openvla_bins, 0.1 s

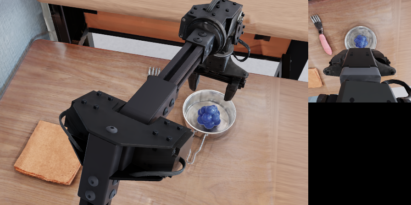R 98 -27 659, 0 57 82, 93 30 -22, 53. Camera 628, 0 -58 -82

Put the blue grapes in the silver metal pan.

done
